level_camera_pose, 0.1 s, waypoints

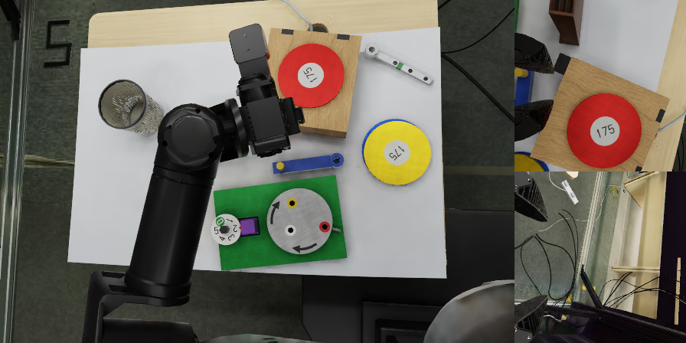R 560 670 323, -20 57 80, 97 0 24, 92. L -85 748 171, -2 98 22, 98 -3 20, 34. Camera 865, -17 98 10, 99 17 0
R640667331480557580597500524092 L479687293498598522598497520034

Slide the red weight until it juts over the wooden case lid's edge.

L484686304499598520599499511034
